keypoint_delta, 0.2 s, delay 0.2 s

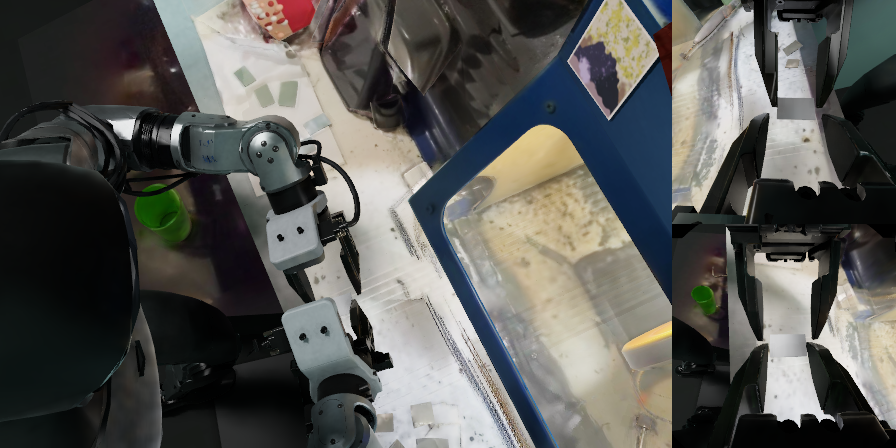R -4 670 117, -4 62 78, 94 -24 24, 32. L -10 674 141, 35 56 -75, -94 24 -25, 45. Camera 753, -1 95 31, 100 1 0

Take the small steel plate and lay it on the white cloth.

R500500500506498502494501499 L499500499506498502495501498
